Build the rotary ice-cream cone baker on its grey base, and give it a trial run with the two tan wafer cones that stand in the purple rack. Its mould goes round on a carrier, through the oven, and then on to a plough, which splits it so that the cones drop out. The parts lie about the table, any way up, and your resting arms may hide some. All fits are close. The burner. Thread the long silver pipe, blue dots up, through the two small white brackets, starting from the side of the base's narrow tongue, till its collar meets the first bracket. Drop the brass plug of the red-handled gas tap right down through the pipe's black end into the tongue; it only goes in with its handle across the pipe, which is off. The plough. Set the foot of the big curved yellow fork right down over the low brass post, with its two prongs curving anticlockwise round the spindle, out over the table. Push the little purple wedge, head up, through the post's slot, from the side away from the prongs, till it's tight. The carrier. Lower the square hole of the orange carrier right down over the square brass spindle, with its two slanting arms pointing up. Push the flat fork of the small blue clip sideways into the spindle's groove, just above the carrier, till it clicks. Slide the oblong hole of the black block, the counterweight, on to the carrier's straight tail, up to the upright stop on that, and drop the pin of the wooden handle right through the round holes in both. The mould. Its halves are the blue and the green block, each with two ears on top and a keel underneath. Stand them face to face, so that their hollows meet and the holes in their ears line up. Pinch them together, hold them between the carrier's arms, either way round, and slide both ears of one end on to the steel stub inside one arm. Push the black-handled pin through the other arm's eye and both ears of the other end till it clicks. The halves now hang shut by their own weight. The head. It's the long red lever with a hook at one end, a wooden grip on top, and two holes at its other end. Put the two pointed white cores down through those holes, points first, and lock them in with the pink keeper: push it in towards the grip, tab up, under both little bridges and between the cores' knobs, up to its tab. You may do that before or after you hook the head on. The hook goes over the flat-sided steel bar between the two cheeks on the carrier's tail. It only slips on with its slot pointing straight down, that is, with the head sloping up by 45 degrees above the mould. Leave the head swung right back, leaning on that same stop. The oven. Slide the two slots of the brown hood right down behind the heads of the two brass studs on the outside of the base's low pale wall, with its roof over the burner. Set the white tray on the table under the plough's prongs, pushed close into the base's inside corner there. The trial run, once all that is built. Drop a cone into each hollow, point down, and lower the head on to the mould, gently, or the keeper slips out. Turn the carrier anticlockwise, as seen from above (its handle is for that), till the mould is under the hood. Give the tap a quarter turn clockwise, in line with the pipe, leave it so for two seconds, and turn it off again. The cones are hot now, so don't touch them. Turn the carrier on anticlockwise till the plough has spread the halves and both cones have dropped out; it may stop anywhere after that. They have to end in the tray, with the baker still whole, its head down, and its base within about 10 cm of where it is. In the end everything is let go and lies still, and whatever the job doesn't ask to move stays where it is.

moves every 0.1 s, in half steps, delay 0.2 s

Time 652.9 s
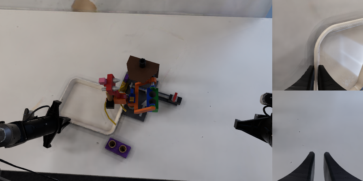C564 R578657306511579560599498484011 L432713323539582543528445579005

L510502497
L510502497
L510502497
L510502497
